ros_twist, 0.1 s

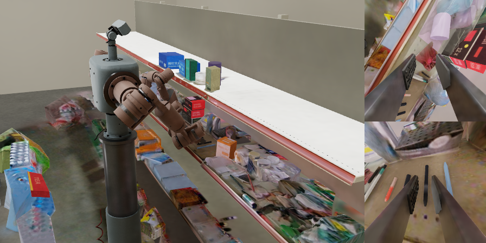R 497 103 32, 75 25 -62, 9 -96 -27, 21. L 428 348 95, 44 37 -82, 63 52 57, 35. Camera -335 -1656 852, 35 87 -34, 93 -37 0

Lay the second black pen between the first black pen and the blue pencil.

right_twist: {linear: {x: -0.005, y: 0.003, z: 0.051}, angular: {x: -0.03, y: -0.01, z: 0.01}}
right_gripper: {position: 0.034}
left_twist: {linear: {x: 0.000, y: 0.000, z: 0.000}, angular: {x: 0.00, y: 0.00, z: 0.00}}
left_gripper: {position: 0.035}
